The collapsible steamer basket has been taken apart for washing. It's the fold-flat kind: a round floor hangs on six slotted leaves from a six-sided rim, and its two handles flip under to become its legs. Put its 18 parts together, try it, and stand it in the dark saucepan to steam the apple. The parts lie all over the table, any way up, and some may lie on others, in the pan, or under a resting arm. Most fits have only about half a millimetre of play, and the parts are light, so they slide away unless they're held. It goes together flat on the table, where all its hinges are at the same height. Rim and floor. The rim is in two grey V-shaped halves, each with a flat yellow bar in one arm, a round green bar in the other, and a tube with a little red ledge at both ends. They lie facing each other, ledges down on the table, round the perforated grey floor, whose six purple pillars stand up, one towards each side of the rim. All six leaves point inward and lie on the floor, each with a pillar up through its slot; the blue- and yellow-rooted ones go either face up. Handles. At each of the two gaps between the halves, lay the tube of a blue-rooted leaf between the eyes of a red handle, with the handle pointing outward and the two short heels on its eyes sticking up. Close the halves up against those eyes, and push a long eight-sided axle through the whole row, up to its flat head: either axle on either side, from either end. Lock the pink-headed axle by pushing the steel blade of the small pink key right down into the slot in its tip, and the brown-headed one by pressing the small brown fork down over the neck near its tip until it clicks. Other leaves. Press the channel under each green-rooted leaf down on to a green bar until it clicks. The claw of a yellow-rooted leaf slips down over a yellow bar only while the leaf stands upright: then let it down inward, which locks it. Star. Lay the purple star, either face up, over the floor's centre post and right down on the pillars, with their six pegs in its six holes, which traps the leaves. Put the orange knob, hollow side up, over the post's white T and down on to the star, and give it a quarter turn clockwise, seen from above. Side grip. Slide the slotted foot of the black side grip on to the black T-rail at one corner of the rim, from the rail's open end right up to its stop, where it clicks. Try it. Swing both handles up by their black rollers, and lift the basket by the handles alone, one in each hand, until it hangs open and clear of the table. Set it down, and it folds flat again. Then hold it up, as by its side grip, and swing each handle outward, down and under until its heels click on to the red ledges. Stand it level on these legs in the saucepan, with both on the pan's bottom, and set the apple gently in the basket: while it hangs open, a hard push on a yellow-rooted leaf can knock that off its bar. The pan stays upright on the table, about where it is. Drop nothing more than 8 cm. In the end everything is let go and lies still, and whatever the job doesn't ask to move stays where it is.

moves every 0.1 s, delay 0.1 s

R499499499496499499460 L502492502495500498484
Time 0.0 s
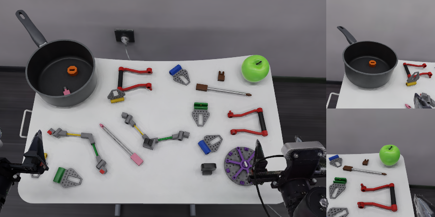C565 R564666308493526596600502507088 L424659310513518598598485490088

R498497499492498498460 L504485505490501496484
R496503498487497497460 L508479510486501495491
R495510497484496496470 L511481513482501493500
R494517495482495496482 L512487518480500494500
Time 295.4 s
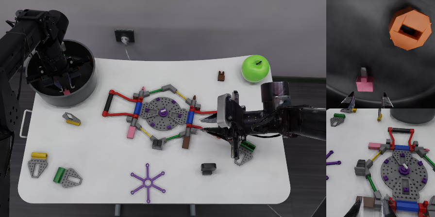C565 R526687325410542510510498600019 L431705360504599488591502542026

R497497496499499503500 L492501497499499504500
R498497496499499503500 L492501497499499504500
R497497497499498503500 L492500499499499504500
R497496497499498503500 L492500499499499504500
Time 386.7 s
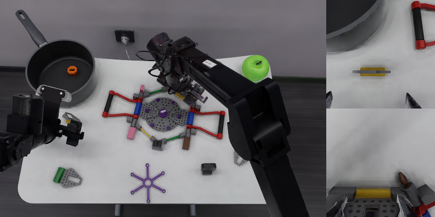C565 R515704357515597516577499436051 L437694330516582555597499474071

R500506498
R500508497498500500490
R500508497
R500500500500500500490
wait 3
R500502499505501496490
R499501498510502492490
R499501498514501488490
R498501498515501487490
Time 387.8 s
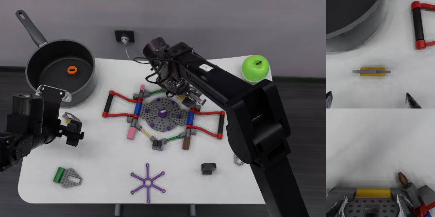C565 R514704357523593527576499435051 L437694330516582555597499474071

R498502497514501487490
R498502497514501488490
R498502497514501488490
R498502497514501488490
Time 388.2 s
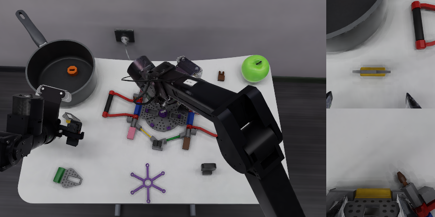C565 R514704356538582543576499435051 L437694330516582555597499474071

R499502498514501488490
R499503498514501487490
R498503498514501487490
R498503497515500487490
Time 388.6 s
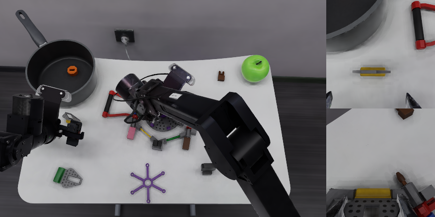C565 R513705355550565557576498435051 L437694330516582555597499474071

R499503497514500488490
R499503498514500488490
R499503498509501492490
R500502499504501497490
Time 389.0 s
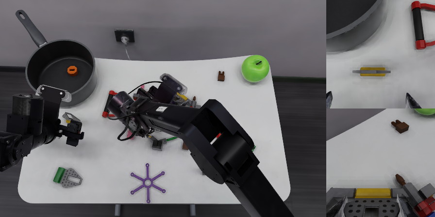C565 R512706354558546567576499435051 L437694330516582555597499474071

R500502499
R500502499
hold
R500502499
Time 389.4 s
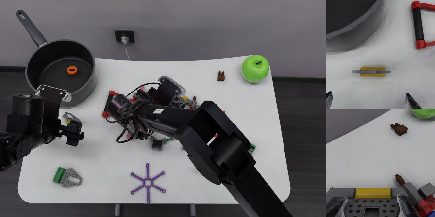C565 R512706354559546567575499434051 L437694330516582555597499474071

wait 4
R500501500499500500514
R500501500499500500506
hold
R500497502
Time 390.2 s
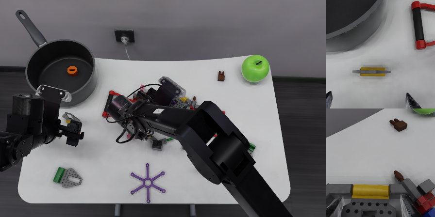C565 R513707354558548566575498434058 L437694330516582555597499474071

R500496502
R500497502
R500497502
R500496502
R500496502
R500497502
R500497502
R500496502
R500496502
R500497502
R500497502
R500496502
R500496502
R500497502
R500497502
R500496502
R500496502
R500497502
R500496502
R500496502
R500497502
R500496502
R500496502
R500497502
R500497502
R500496502
R500496502
R500489502
R500482501
R508478506499498502500
R516476511496497504500
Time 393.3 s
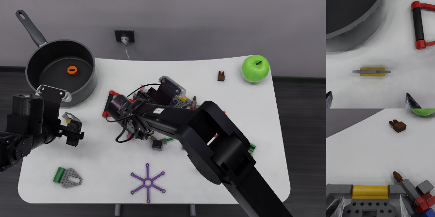C565 R513704353558549565576496435057 L437694330516582555597499474071

R523486519493493507483
R530496523492490508483
R521499519495491506490
R518496519498487505500
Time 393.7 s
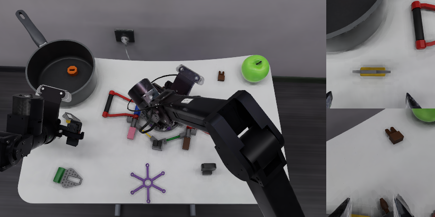C565 R525703359548562562581497441041 L437694330516582555597499474071

R522495518499483506500
R514493516501487505500
R518488518506487502500
R518488514507483501500
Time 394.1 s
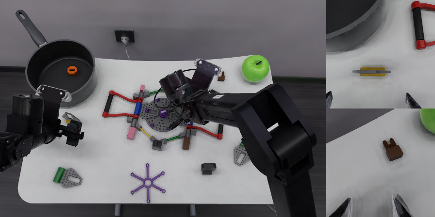C565 R532704362533566567590499456041 L437694330516582555597499474071

R511487513506486501500
R513483513509489499500
R512483508509488498500
R512485508509488498500
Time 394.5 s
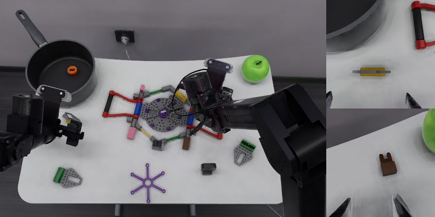C565 R538703363521563575596501473041 L437694330516582555597499474071

R510484510508492499500
R506487507508494499500
R505490505508495499500
R506492504508495498500
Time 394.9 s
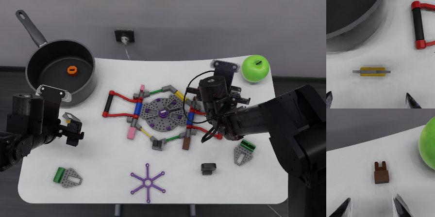C565 R541702364514558580598501482041 L437694330516582555597499474071

R507491505508495498500
R507493504507495498500
R506494503507495498500
R505494504506497498500
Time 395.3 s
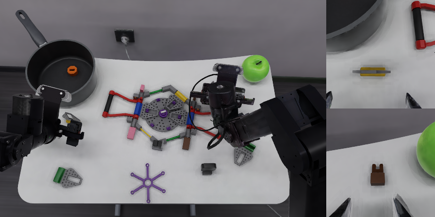C565 R544702364510554584599500488041 L437694330516582555597499474071

R502493504505499499500
R501492504504500500500
R501493504503500500500
R500493504
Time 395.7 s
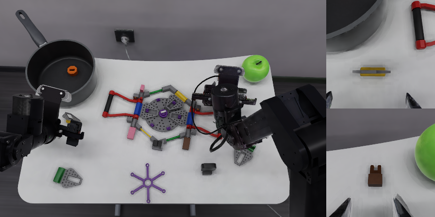C565 R544702364509552585599499490041 L437694330516582555597499474071

R501493504
R501493504
R501493504
R501493504
R501493503
R500494503
R500495503
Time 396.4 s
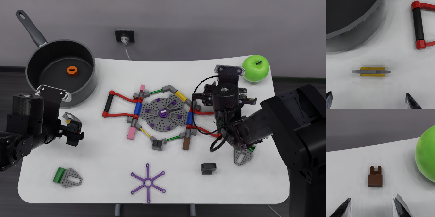C565 R544702364509552585599499490041 L437694330516582555597499474071

R501495502
R501496502
R500496502
R501496502
R501496502
R501496502
R501496502
R500496502
R500497501
R500497501
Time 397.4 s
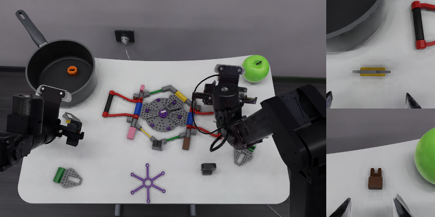C565 R544701365509551585599499490041 L437694330516582555597499474071

R500498501
R501498501
R500498500
R500498500
R502505507
R503510513
R504513514501501500500
R502510509
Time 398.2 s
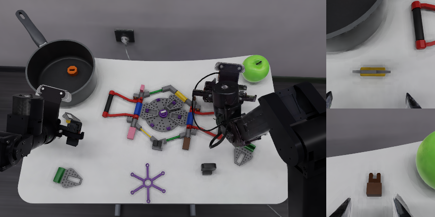C565 R545704368510550586599499489041 L437694330516582555597499474071

R500508507
R500507507
R500507506
R500507505
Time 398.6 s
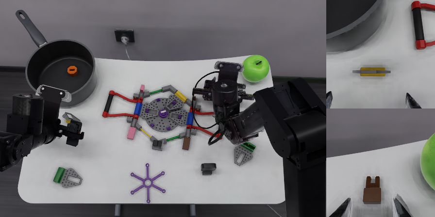C565 R546707371510550586599499488041 L437694330516582555597499474071

R499505504
R500505504
R500506504
R500505503
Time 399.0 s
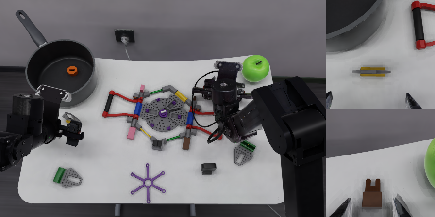C565 R546708373510550586599499488041 L437694330516582555597499474071

R500503502
hold
hold
hold
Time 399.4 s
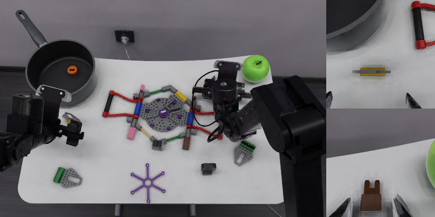C565 R546709373510550586599499488041 L437694330516582555597499474071

R499501500500500501460
R499501499500500500460
R499500500500500500473
R500501500500500500482
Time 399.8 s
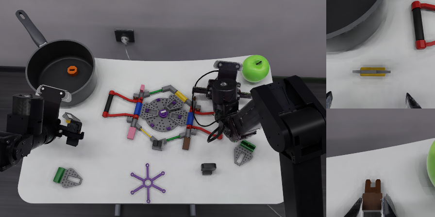C565 R546709373510550586599500489019 L437694330516582555597499474071

R500501500500500500482
R500500500500500500482
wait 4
R500493499
R500485499
R498478500499498497490
R496475502498495493490
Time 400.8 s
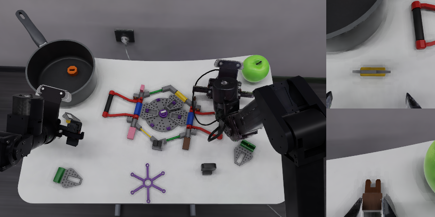C565 R546705373510550586599499489019 L437694330516582555597499474071

R494481501495492488490
R492484500494490484490
R492489498493489483490
R491490498493488482490
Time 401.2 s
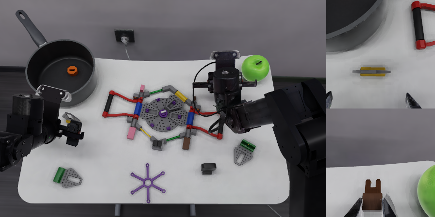C565 R544699374509553584598481501019 L437694330516582555597499474071

R492491498493488482490
R493492498493488482490
R493493497494488483490
R493493497494487483490
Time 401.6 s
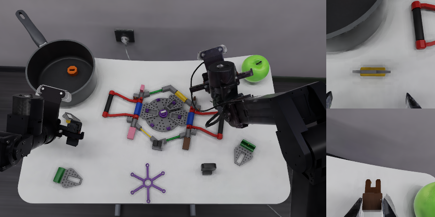C565 R541696373509558581590461518019 L437694330516582555597499474071

R493493497494487483490
R493493497494487483490
R493494496494486483490
R493494496494486483490
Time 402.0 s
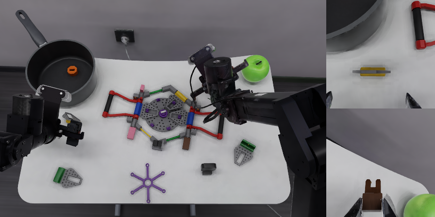C565 R539695372508562578576445535019 L437694330516582555597499474071

R493494496494486484490
R492493496495486484490
R493494496495486484490
R493494496495486484490
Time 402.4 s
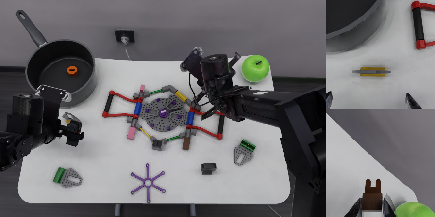C565 R537693371507565575556435551019 L437694330516582555597499474071

R494494495494486484490
R494494495494486484490
R493495495494485484490
R494495494495485485490
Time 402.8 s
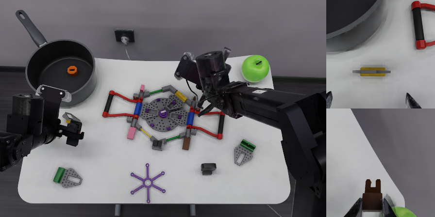C565 R535692369507569572532430564019 L437694330516582555597499474071

R494495494495485485490
R494494495495485485490
R493495494494485485490
R494495493494485485490
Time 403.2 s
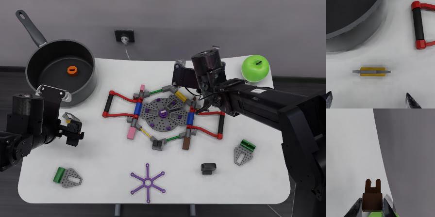C565 R533691367507572569506431572019 L437694330516582555597499474071

R495496493494484485490
R495496493495484485490
R494495493495484486490
R494495493494484486490
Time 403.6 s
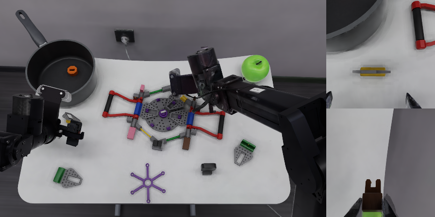C565 R531690365507576565479437575019 L437694330516582555597499474071

R495495494494484486490
R495497493494483486490
R495497492494483486490
R495497492495483486490
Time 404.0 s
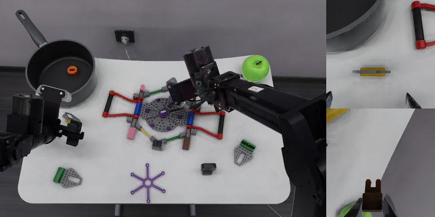C565 R530690363508579561454448572019 L437694330516582555597499474071

R495497492495483487490
R495497492494483487490
R495497492494483487490
R495498491494483487490
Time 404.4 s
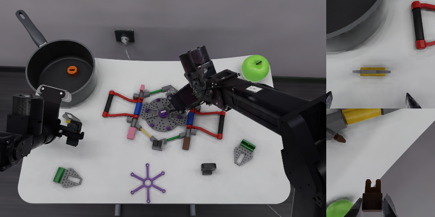C565 R528689361508581558433461563019 L437694330516582555597499474071

R496499490494483487490
R496500491494482487490
R496501491494482487490
R496501491494482487490
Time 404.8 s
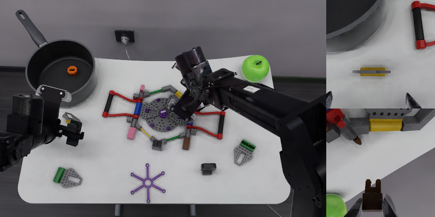C565 R526690358508584554416477548019 L437694330516582555597499474071

R496504490494482487490
R497506490494482487490
R498511491494485489490
R499515492495488491490
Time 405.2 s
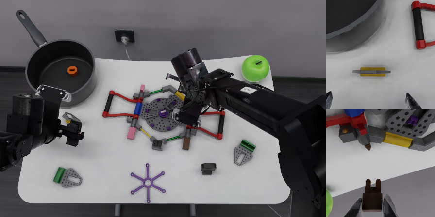C565 R525691356509585552405491530019 L437694330516582555597499474071

R500515493495491493490
R500513494496493495490
R500509495498495496490
R499508496499497498490
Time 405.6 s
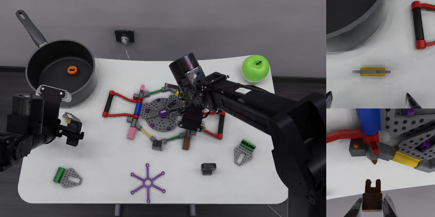C565 R525695354510586549402498522019 L437694330516582555597499474071

R500509497
R501510498
R501510498
R500506497
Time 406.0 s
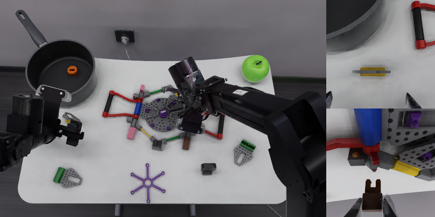C565 R525698354509586550402499520019 L437694330516582555597499474071

R500503497
R500502497
R501502497
R501502498
R501502498
R501502497
R500502497
R500502497
R501502497
R501502498
R501502497
R501501497
R501502497
R501502497
R500501497
R500501497
R501502497
R501501498
R501501498
R501502497
R501501497
R500501497
R500501497
R501501498
R501502498
R500504497
R500507497499499499490
R500506498
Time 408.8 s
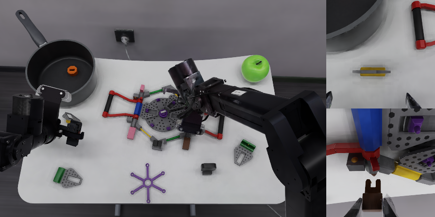C565 R525699354509586550402499520019 L437694330516582555597499474071

R501504497
R500502497
R500502497
R501502497
R501502497
R501502497
R500501498
R500501498
R501502497
R500501497
R500501498
R501501498
R501501498
R501501498
R500501498
R500501497
R500501498
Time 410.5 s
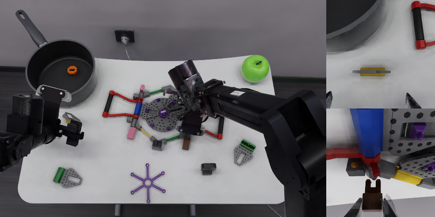C565 R525700354509586550402499520019 L437694330516582555597499474071

hold
hold
hold
hold
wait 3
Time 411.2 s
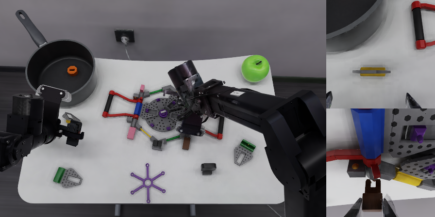C565 R525701353509587549402500520019 L437694330516582555597499474071

hold
R500500499
R499500497
R499501497
R500500498
R501500500
R501501500
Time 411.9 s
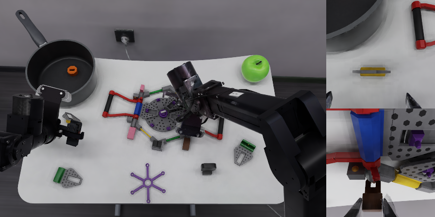C565 R524701353509587549402500519019 L437694330516582555597499474071

R501502500
R501503500
R501504500
R501505500
R501506498
R502507496499499500490
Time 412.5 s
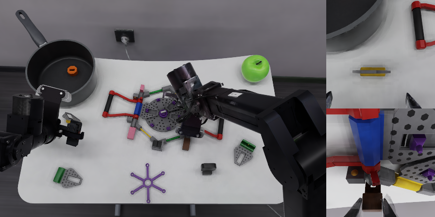C565 R524702353509587549402500519019 L437694330516582555597499474071

R502507495498499500490
R502509493497499500490
R502510492496499499490
R502511491495499499490
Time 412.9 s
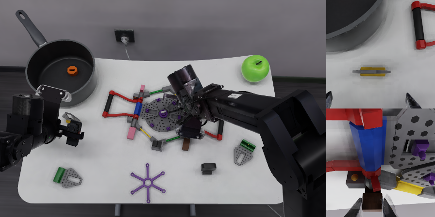C565 R524704352509587549402500519019 L437694330516582555597499474071

R503511491495499499490
R503512490495499499490
R503512490495499499490
R502512490495499499490
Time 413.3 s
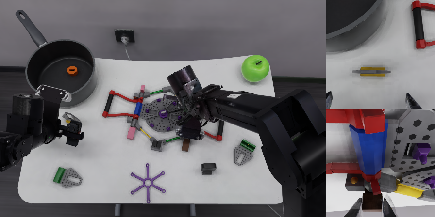C565 R524704352510587549402500519019 L437694330516582555597499474071

R500500500500500500490
hold
R500502499
R500502499
R500502498
R499502498
R500502498499500500514
R500502498499500500511
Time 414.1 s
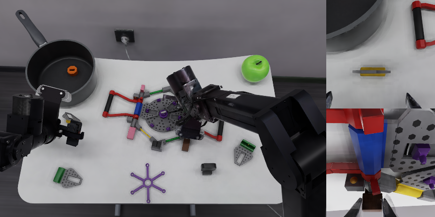C565 R524704352510586549402500519020 L437694330516582555597499474071

R500502498499500501508
hold
hold
hold
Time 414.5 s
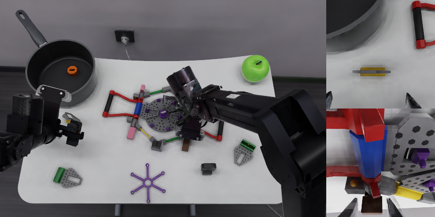C565 R524704352509587548402500519028 L437694330516582555597499474071

hold
hold
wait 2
L501509505
L502516509500500501500
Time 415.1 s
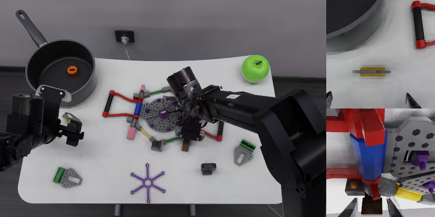C565 R524705351509587548402500518028 L437695330516582555597499474071

L503516511
L502509511
L502506509
L502506508
